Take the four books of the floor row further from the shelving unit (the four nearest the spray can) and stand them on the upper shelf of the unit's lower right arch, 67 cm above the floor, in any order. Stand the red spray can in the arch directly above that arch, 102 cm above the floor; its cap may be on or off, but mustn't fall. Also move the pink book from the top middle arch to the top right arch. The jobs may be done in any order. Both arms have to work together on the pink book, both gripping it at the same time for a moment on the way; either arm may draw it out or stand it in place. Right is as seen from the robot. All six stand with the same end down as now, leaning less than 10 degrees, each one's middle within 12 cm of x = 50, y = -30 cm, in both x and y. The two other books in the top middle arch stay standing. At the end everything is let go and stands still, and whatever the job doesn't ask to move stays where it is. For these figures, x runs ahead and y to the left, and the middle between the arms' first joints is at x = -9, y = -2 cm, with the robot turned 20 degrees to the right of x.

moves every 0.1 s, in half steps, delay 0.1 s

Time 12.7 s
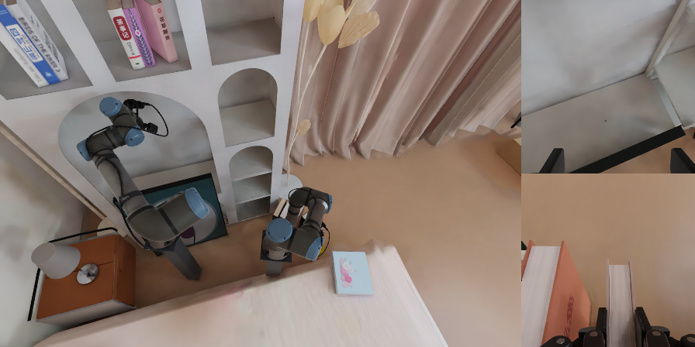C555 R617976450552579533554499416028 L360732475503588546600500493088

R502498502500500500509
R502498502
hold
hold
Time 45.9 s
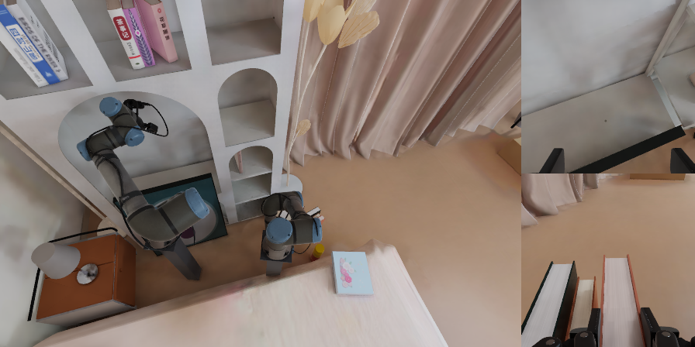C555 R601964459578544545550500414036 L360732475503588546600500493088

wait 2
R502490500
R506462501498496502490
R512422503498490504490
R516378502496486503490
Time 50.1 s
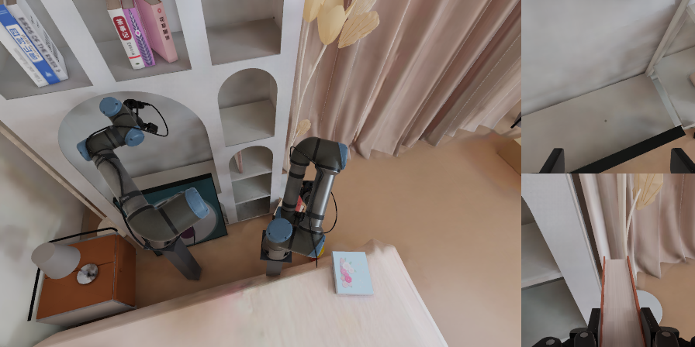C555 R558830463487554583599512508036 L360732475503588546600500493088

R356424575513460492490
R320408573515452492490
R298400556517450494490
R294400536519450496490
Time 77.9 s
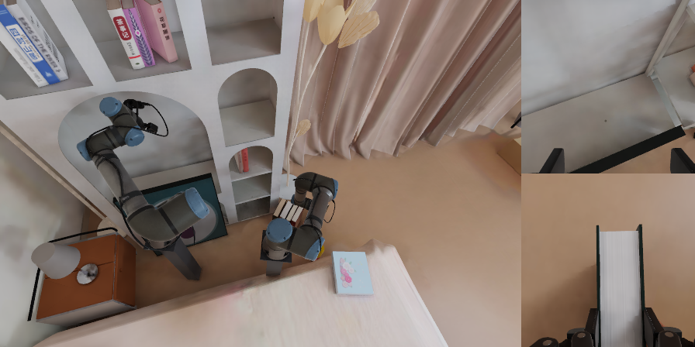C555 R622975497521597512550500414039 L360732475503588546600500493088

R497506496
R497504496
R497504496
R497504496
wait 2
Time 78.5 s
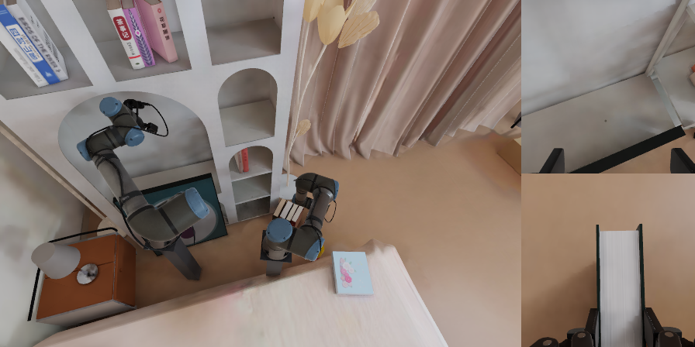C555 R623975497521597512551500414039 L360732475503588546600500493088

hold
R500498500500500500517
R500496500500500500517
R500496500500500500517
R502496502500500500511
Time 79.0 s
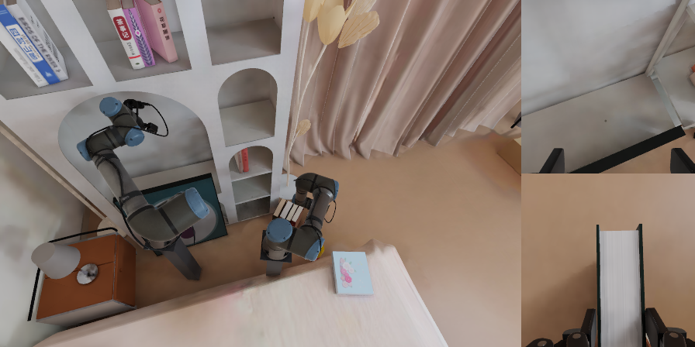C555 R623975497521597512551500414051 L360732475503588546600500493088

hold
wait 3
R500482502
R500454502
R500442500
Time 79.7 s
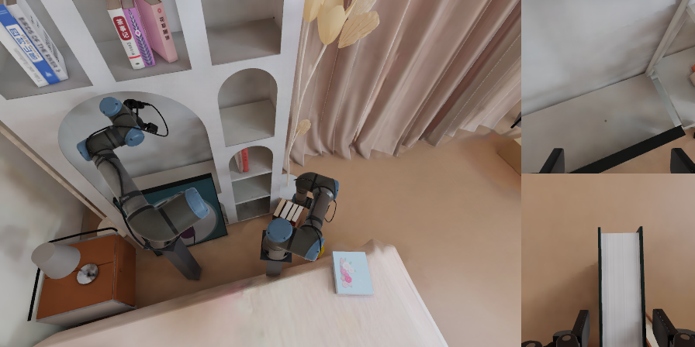C555 R623973497521597512551500414056 L360732475503588546600500493088

R500462500
R500488500
hold
hold
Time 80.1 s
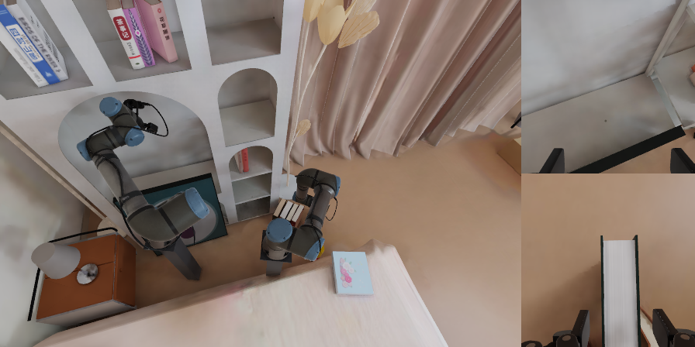C555 R623967497521597512551500414056 L360732475503588546600500493088

hold
R502502500503500494500
R508502503504496480500
R513500506508494465500
R514494502512494453500
R512484499516496450500
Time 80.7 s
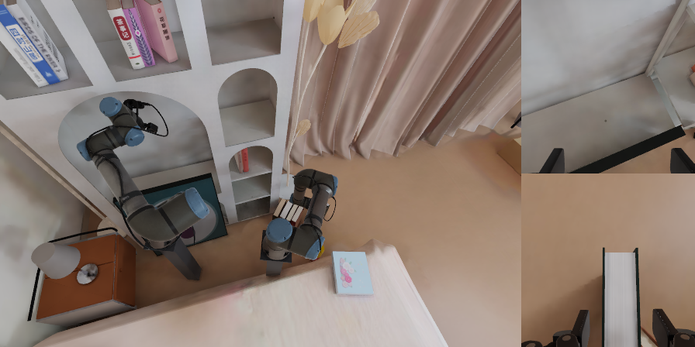C555 R625966499535592517552496415056 L360732475503588546600500493088

R507480493513498455500
R503482492510498471500
R499494492504500486500
R499500494
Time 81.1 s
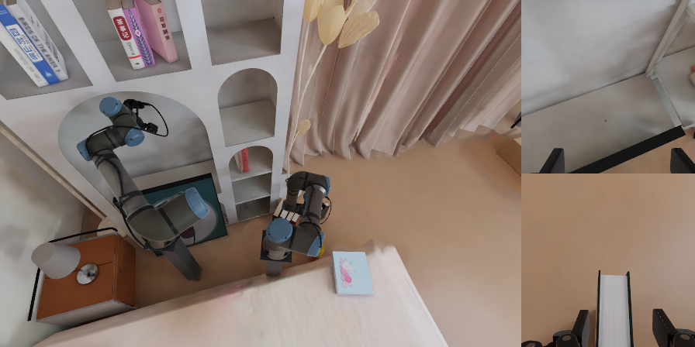C555 R626963499556579524552490415056 L360732475503588546600500493088

R498504496
R498502496
R498502498
R498502498
R500502498
hold
R498502500502500498500
R490502503507498491500
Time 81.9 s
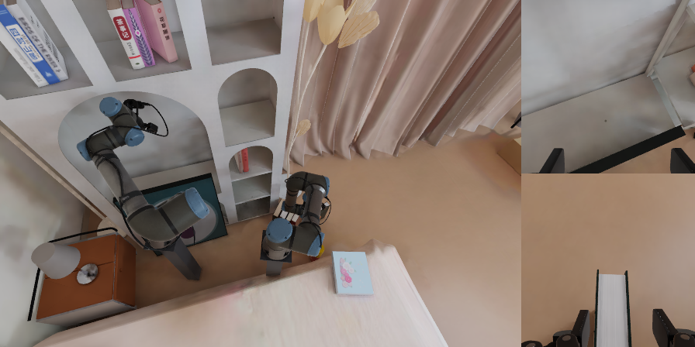C555 R626963498557579524551489415056 L360732475503588546600500493088

R475502503517496480500
R462500499524496471500
R453494488528498467500
R453490476530500469500
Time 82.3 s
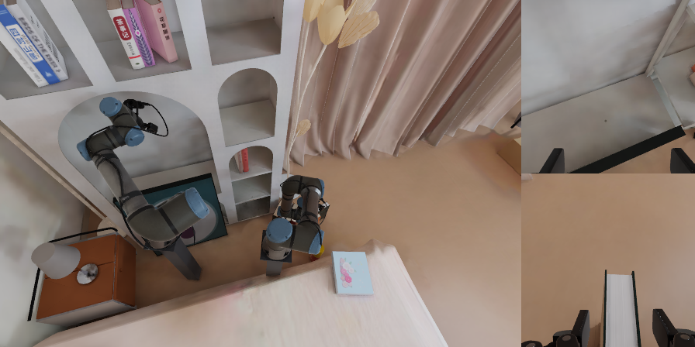C555 R622963498566567534552492415056 L360732475503588546600500493088

R454486464529500473500
R464488461525500479500
R475490471516500486500
R490496487507500495500
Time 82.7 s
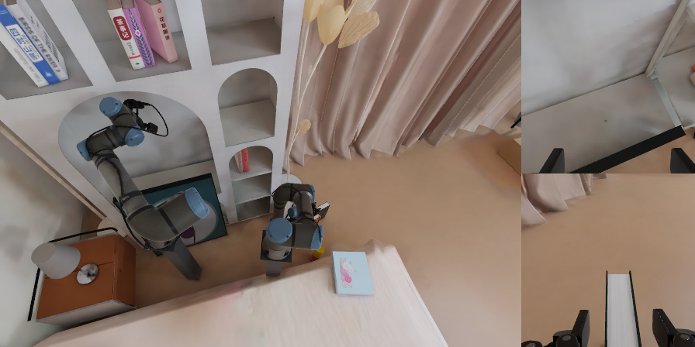C555 R614960493575549544551499414056 L360732475503588546600500493088

R496498498
hold
hold
hold
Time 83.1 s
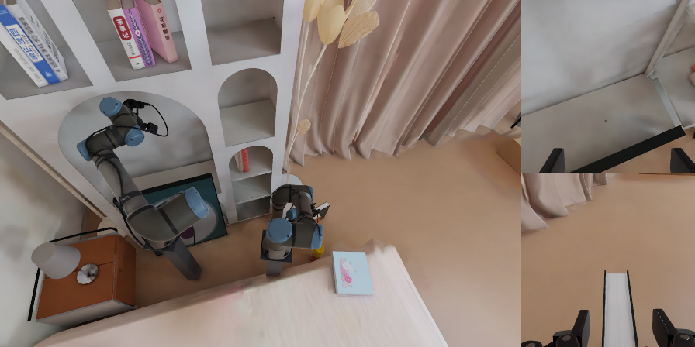C555 R613960491576547545551499414056 L360732475503588546600500493088

R506510503
R509522505
R511530505
R512530501
R508520499
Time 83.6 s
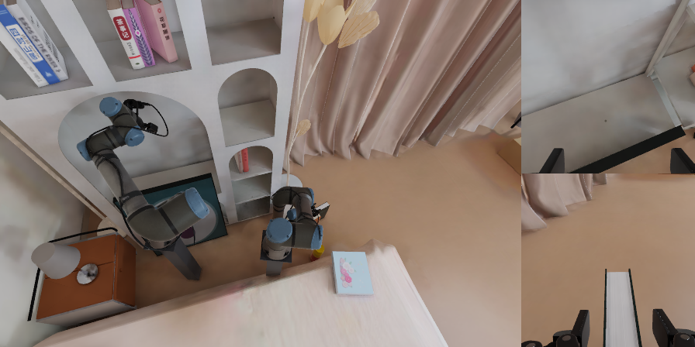C555 R615963493576547545551500414056 L360732475503588546600500493088

R508520499
R506520501
R508522501
R506520501
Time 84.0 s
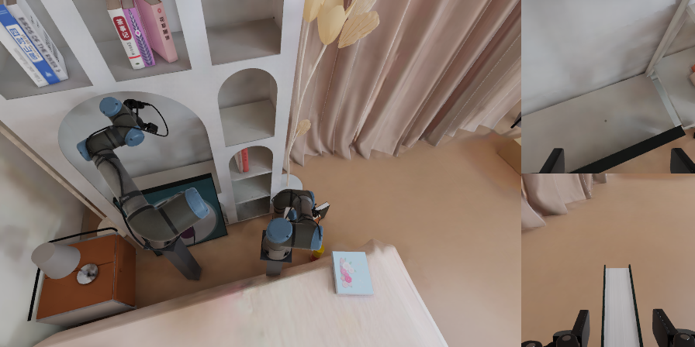C555 R616967493576547545551500414056 L360732475503588546600500493088

R506520501
R506520501
R504516500
R504514498
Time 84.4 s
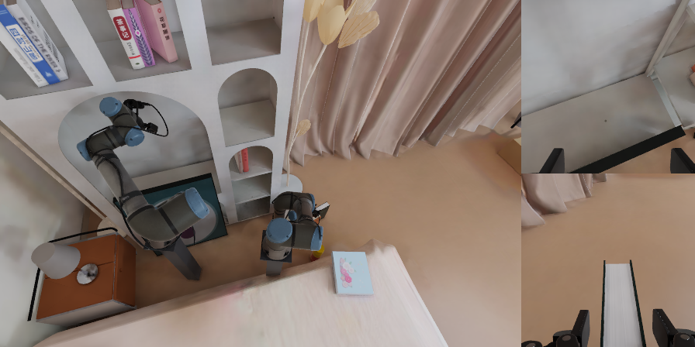C555 R617970494576547545551500414056 L360732475503588546600500493088

R504514498
R504514498
R504512500
R502510498
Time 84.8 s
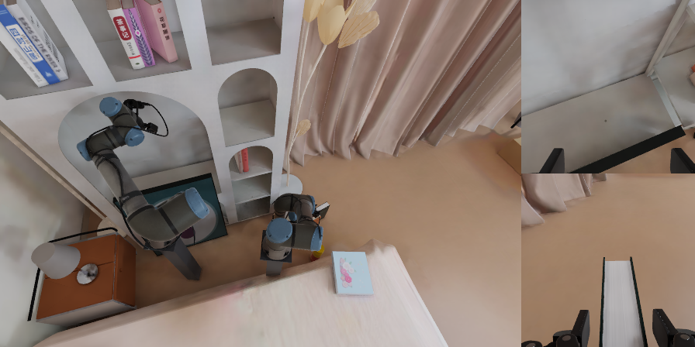C555 R618972495576547545551500414056 L360732475503588546600500493088

R502510498
R502510498
R502510498
R502508498
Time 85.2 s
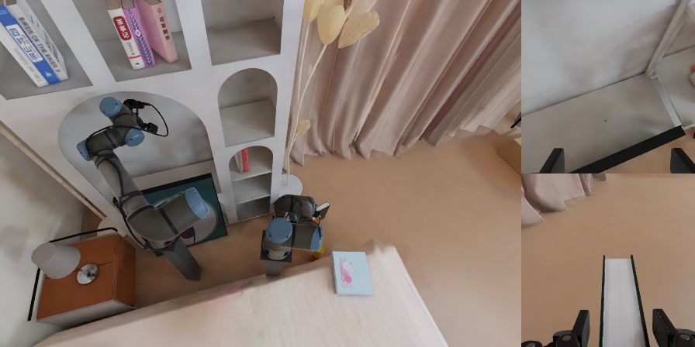C555 R619973495576547545551500414056 L360732475503588546600500493088

R500508498
R502508498
R502508498
R502508498
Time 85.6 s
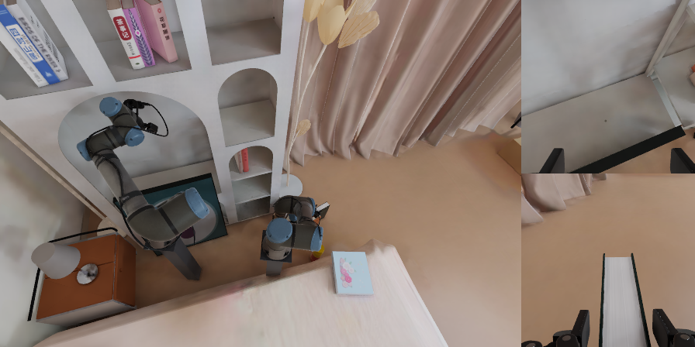C555 R619974495576547545551500414056 L360732475503588546600500493088

R500508498
R500508496
R502508498
R502508498
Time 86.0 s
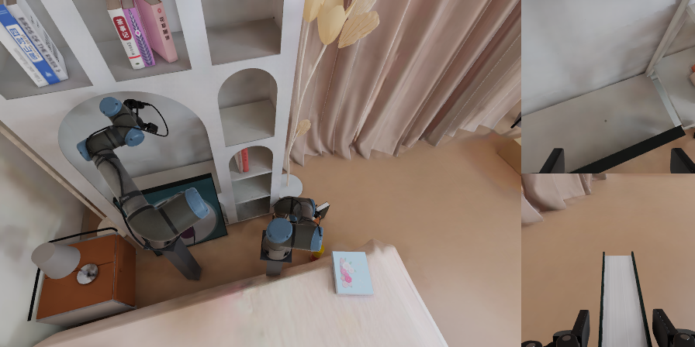C555 R619975495576547545551500414056 L360732475503588546600500493088

R502508498
R500506496
R500504498
R500504498
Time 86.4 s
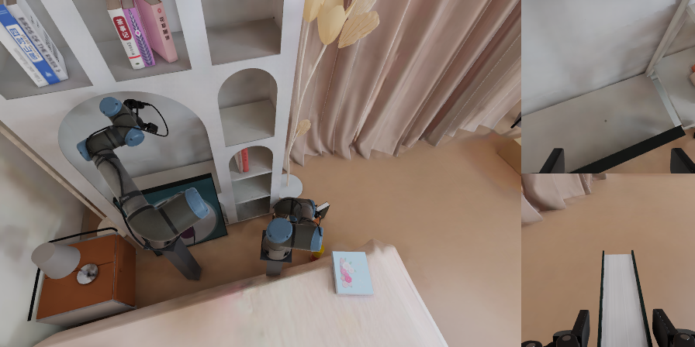C555 R620976495576547545551500414056 L360732475503588546600500493088

R500504498
hold
hold
hold
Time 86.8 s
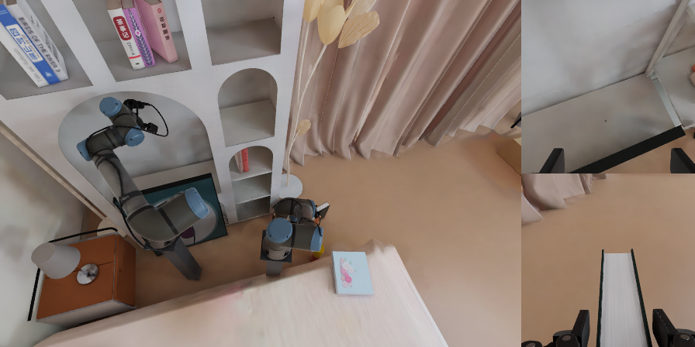C555 R620976495576547545551500414056 L360732475503588546600500493088

R500500498500500500460
R500500500500500500460
R500500500500500500460
R500500500500500500460
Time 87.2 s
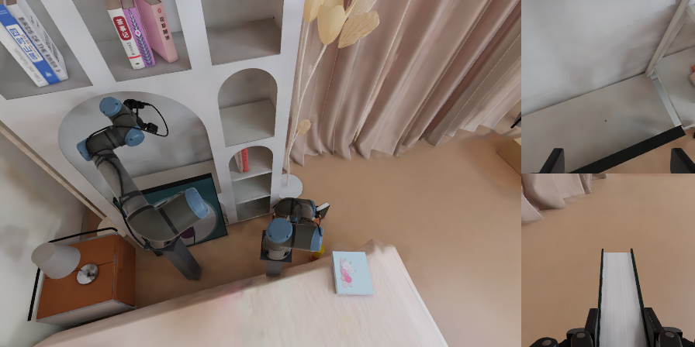C555 R620976495576547545551499414040 L360732475503588546600500493088

R500500500502500500460
R500500500502500500460
hold
hold
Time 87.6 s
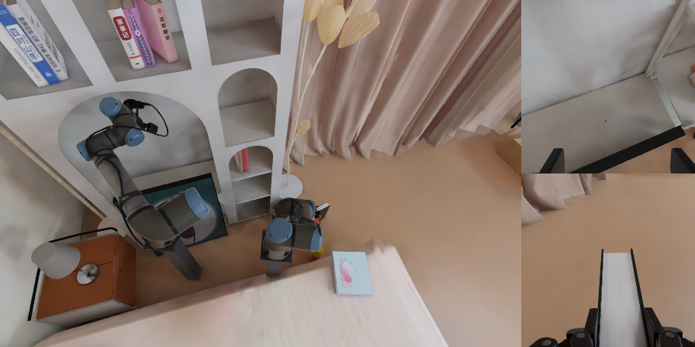C555 R620976495576547545551500414040 L360732475503588546600500493088

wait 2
R498490502
R498480502
R497470506
R498466514
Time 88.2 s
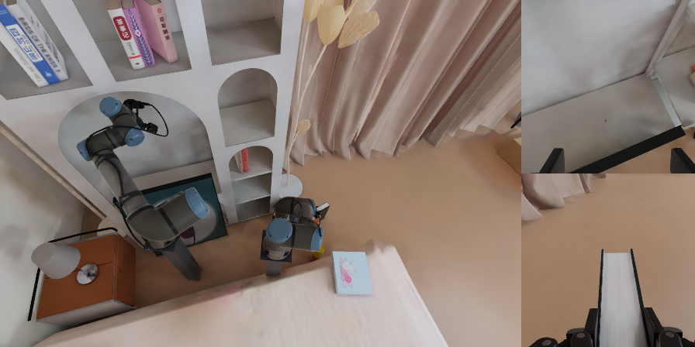C555 R619975494576548545551499414040 L360732475503588546600500493088

R496466516
R496466516
R496466516
R496468516
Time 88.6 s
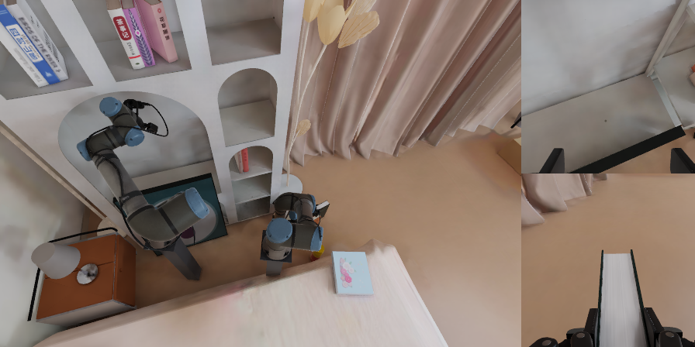C555 R619970496576548545551500414040 L360732475503588546600500493088

R499478512
R499486510
R501492506
R501492506
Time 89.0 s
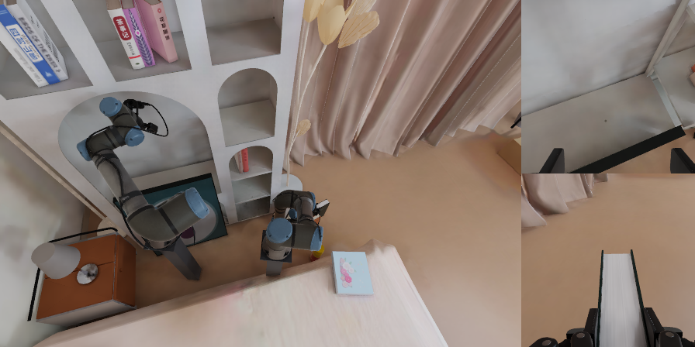C555 R618967497576548545551500414040 L360732475503588546600500493088

R502492504
R501492506
R502494504
hold
hold
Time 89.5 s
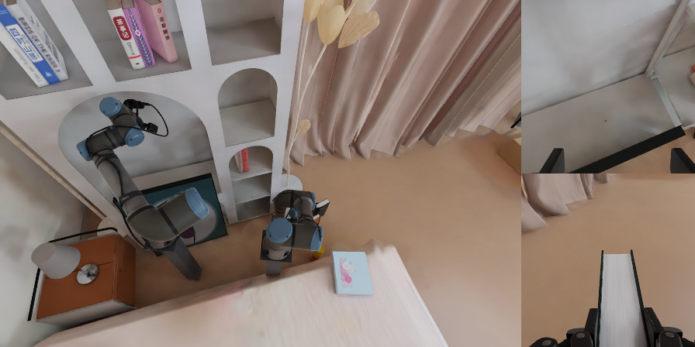C555 R618967498576547545551500414040 L360732475503588546600500493088

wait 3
R500498502
R499490510496496502490
R496478520494490503490
R494464532491484505490
R491448537491478507490
R489432541489474509490
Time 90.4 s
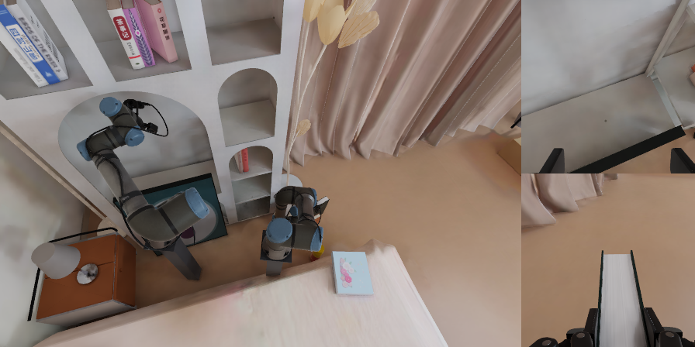C555 R617962502572550548557498418040 L360732475503588546600500493088

R485414540489470509490
R479398538489466509490
R474380529491460509490
R468364518491458509490
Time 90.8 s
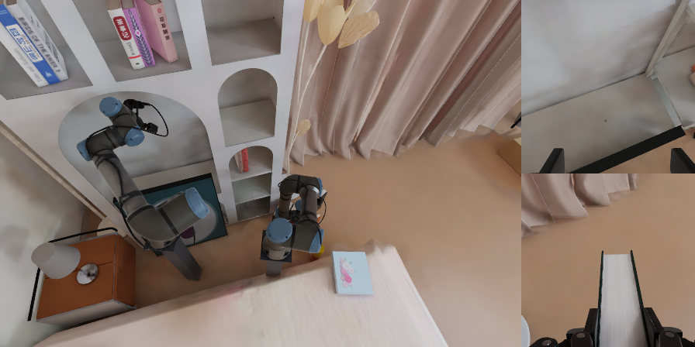C555 R614945509558558557572496431040 L360732475503588546600500493088

R461348507493456507490
R452336494495454505490
R446324477497452506490
R438316460502450504490
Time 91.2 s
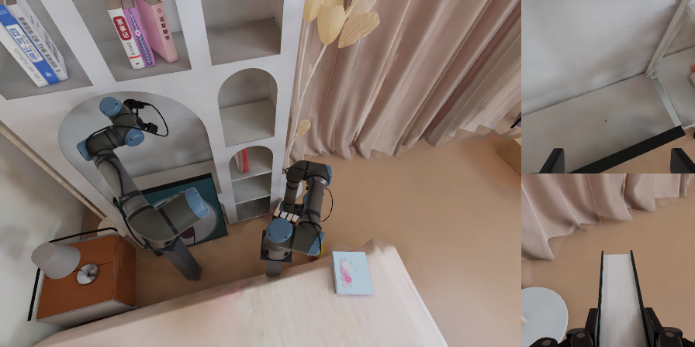C555 R607917510537563569589498454040 L360732475503588546600500493088

R430312445503452504490
R424312432506452503490
R419314422508456501490
R416320413510456499490
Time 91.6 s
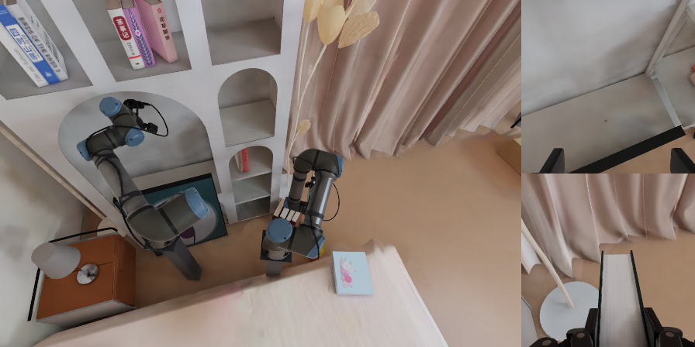C555 R594883500513562578599500483040 L360732475503588546600500493088

R414332409512460499490
R417346407510464499490
R422364412512468499490
R429384419510472497490
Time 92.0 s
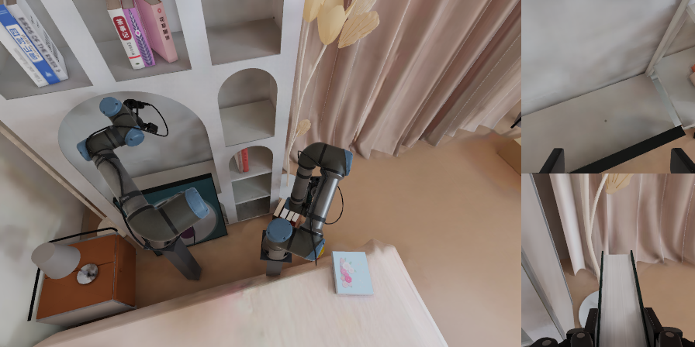C555 R578852483493556583600500508040 L360732475503588546600500493088

R442406433510478499490
R454430448506484499490
R474458467504492500490
R488484484
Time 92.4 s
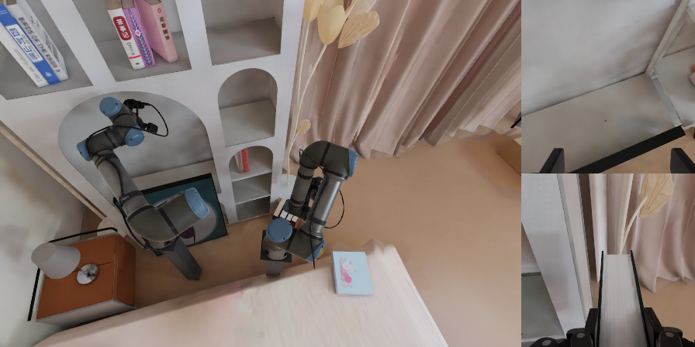C555 R568836472483551584598498521040 L360732475503588546600500493088

R497498496
hold
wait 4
R485490506500496500490
R445462526502488500490
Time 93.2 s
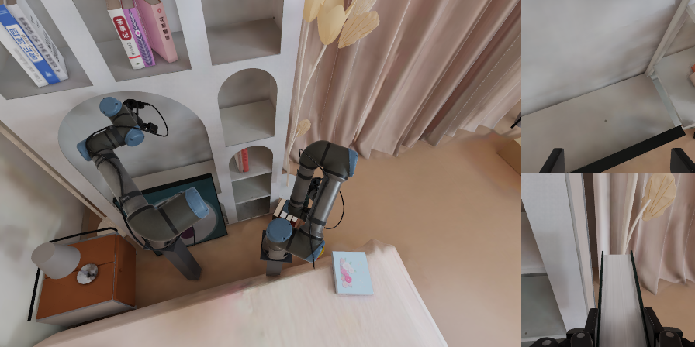C555 R567835471482551584598498522040 L360732475503588546600500493088

R390424545502478500490
R339392549502470502490
R308378535502464502490
R297380512504462502490
